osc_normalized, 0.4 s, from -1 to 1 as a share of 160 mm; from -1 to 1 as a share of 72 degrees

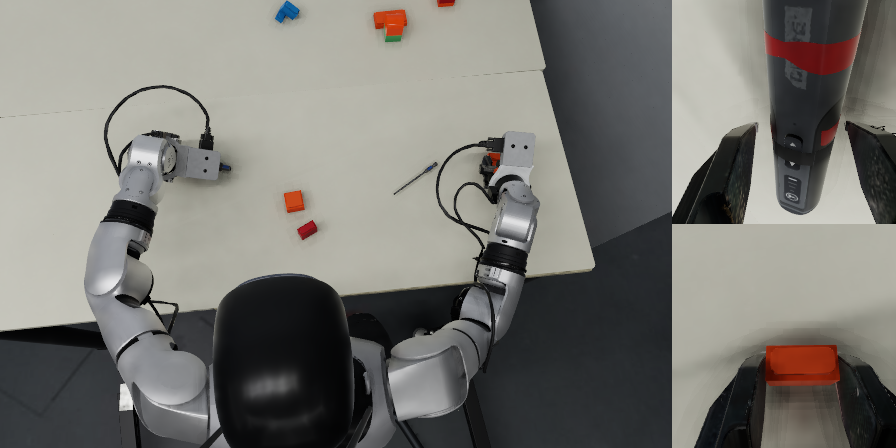R 355 -366 19, 74 -13 -66, -17 -98 -1, 31. L 409 210 28, 39 7 -92, -90 26 -36, 46. Camera 21 -33 880, 27 -4 -96, -9 -100 1

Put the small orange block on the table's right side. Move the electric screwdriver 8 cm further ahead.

[-0.007, 0.019, -0.030, 0.003, 0.002, 0.000, -0.10, 0.007, -0.007, 0.013, 0.007, 0.001, -0.006, -0.12]
